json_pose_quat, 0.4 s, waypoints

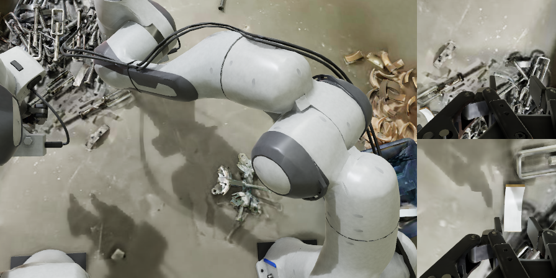R 543 137 39, -2 -1 -100, -37 93 -1, 35. L 335 337 202, 0 0 -100, 0 100 0, 44. Camera 111 122 1046, 21 -20 -96, -5 -98 20
{"right": {"position": [0.543, 0.137, 0.039], "rotation": [0.011, 0.191, -0.982, 0.005], "gripper": 0.035}, "left": {"position": [0.335, 0.337, 0.202], "rotation": [0.001, 0.001, 1.000, 0.000], "gripper": 0.044}}

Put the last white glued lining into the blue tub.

{"right": {"position": [0.546, 0.142, 0.014], "rotation": [0.001, 0.191, -0.982, -0.002], "gripper": 0.036}, "left": {"position": [0.334, 0.337, 0.202], "rotation": [0.001, 0.000, 1.000, 0.000], "gripper": 0.043}}
